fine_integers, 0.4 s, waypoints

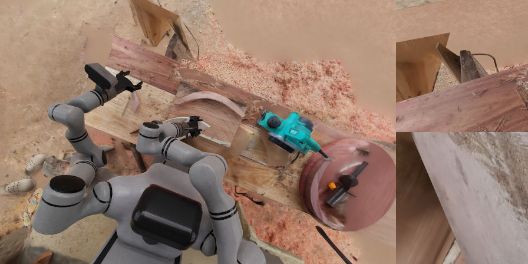R 269 -13 112, 23 -42 -88, 89 45 2, 39. L 341 328 126, 57 -15 -81, -29 -96 -3, 64. Camera 313 14 908, -9 -4 -99, 39 -92 0
26886,-1343,11192,14173,22865,-3371,3872,34129,32769,12612,28968,-4398,9510,6420

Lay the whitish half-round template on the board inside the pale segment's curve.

30355,-1777,11643,14594,22722,-3325,0,34129,32769,12612,28968,-4398,9510,6420
